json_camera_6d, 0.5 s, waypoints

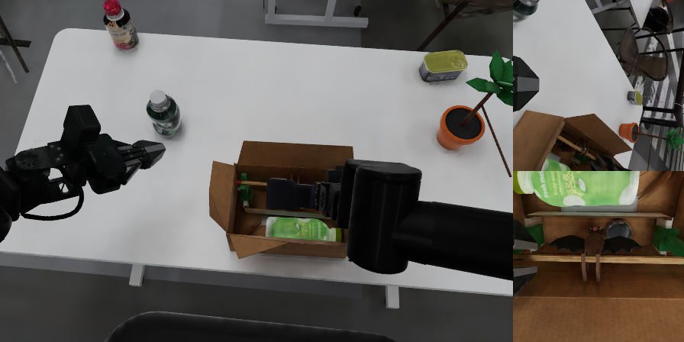R 142 35 823, -1 -4 100, 6 -100 -4, 17. L -179 -33 758, 74 -22 64, 52 79 -33, 0. Camera 896, 0 -39 -92
{"right": {"position": [0.142, 0.035, 0.823], "rotation": [-0.998, -0.060, -0.015, 0.060, -0.998, -0.036], "gripper": 0.017}, "left": {"position": [-0.179, -0.033, 0.758], "rotation": [0.426, -0.577, -0.697, 0.521, 0.786, -0.332], "gripper": 0.000}}

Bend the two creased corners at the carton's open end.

{"right": {"position": [0.142, 0.030, 0.760], "rotation": [-0.998, -0.060, -0.015, 0.060, -0.998, -0.036], "gripper": 0.018}, "left": {"position": [-0.179, -0.033, 0.758], "rotation": [0.426, -0.579, -0.695, 0.520, 0.786, -0.336], "gripper": 0.000}}
